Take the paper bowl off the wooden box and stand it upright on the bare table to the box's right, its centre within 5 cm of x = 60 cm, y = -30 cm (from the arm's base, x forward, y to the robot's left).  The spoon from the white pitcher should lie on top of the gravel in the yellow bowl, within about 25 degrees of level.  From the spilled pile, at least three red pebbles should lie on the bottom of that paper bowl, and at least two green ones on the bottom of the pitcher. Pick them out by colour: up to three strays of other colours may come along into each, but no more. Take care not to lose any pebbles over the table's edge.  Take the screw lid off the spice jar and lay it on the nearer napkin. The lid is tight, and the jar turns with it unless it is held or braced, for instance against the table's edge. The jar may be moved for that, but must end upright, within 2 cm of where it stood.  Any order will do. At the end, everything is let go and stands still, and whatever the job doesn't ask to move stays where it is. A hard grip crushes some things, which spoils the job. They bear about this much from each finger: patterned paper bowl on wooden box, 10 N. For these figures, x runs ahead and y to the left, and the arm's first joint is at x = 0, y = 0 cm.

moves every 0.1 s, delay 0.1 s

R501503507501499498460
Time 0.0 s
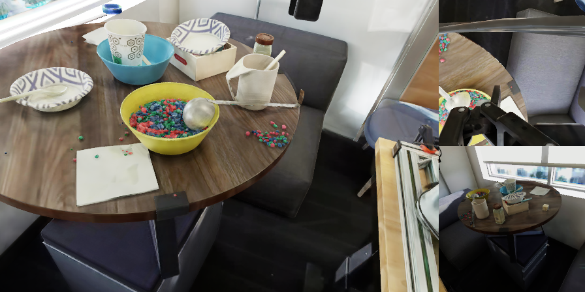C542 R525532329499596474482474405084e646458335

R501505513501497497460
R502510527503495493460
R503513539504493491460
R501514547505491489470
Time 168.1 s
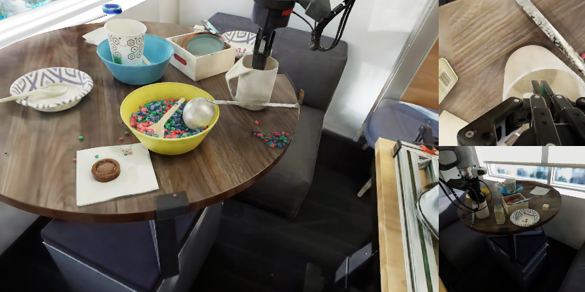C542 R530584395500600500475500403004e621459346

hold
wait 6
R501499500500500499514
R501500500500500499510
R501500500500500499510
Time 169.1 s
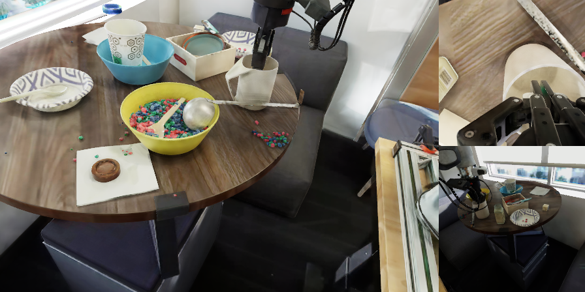C542 R529584396500600500475500403013e621459346

hold
hold
hold
hold
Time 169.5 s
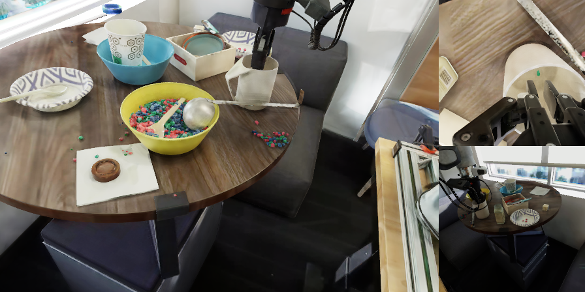C542 R529584396500600500475500403014e621459346

hold
hold
hold
R500494500
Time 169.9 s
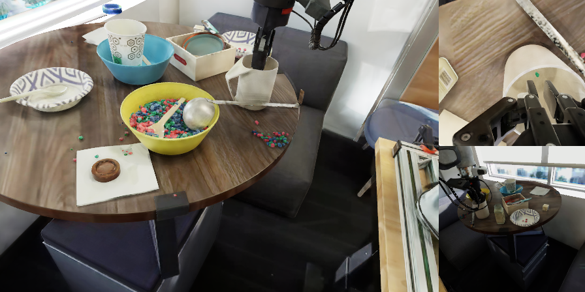C542 R530584396500600500475500403014e621459346

R500488500
R500476500
R500466500
R498460499
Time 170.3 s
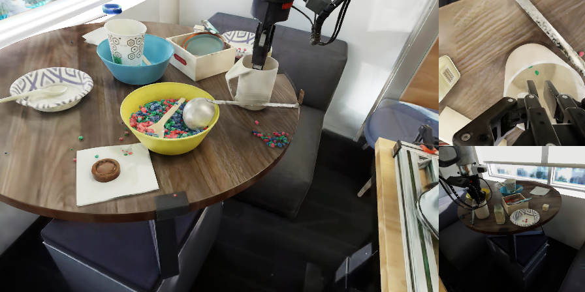C542 R529579396501600500476500403014e623458345

R496458498
R489461497
R484464495
R477469495
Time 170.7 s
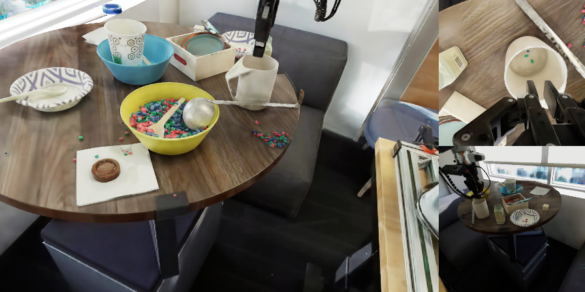C542 R527567396500600500476500403014e627458344

R472472494
R473479495
R475485496
R481495498
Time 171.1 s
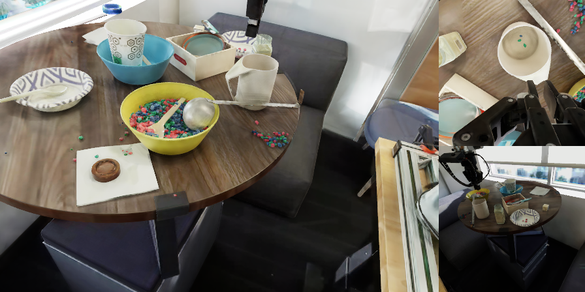C542 R521557394500600500476500403014e627458343

R487501499
R491505500
R493506499
R493505499
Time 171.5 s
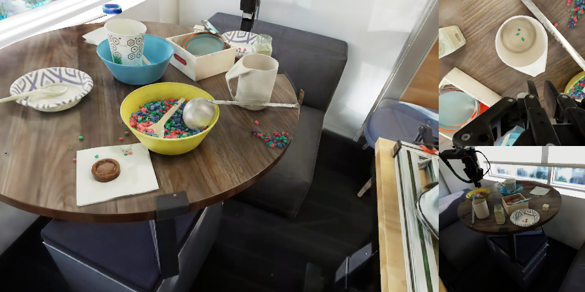C542 R520556394500600500476500403014e625458344

R493505499
R494504499
R496503500
R498501501
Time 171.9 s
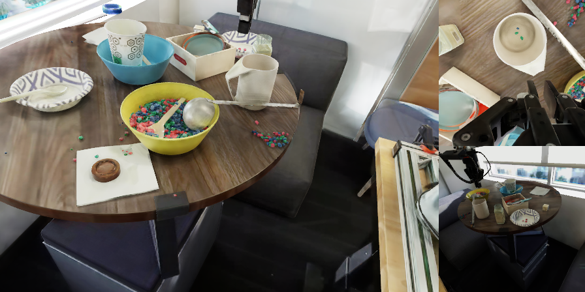C542 R518558393501600500476500403014e624458344

hold
hold
hold
hold
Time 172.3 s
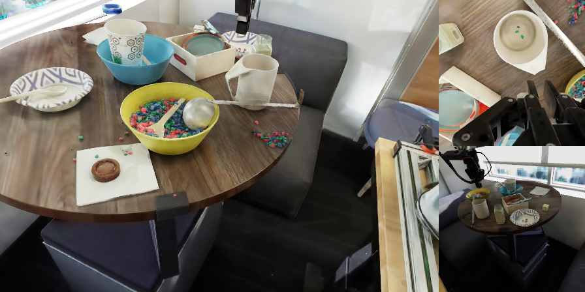C542 R518558394501600500475501403014e623458344

hold
hold
hold
hold
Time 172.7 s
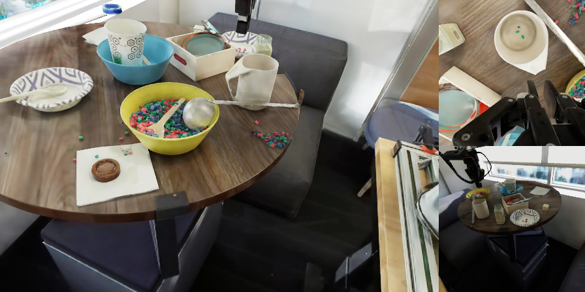C542 R518558394501600500475501403014e623458344

hold
hold
hold
hold
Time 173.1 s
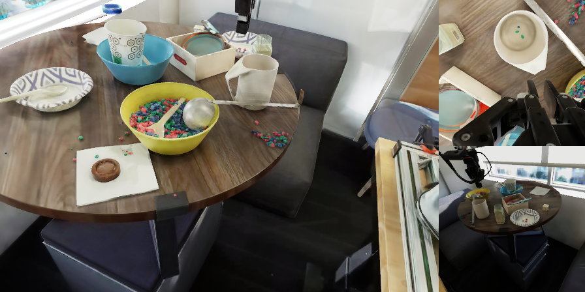C542 R518558394501600500475500403014e623458344

hold
hold
hold
hold
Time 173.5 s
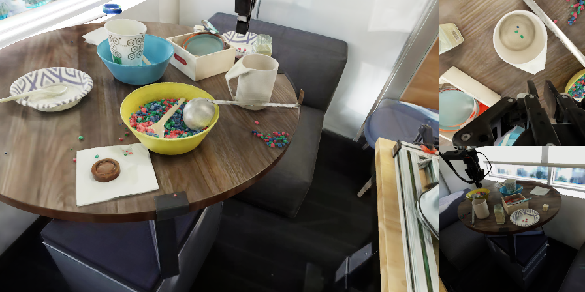C542 R518558394501600500475500403014e623458344

hold
hold
hold
hold
R501501499
done
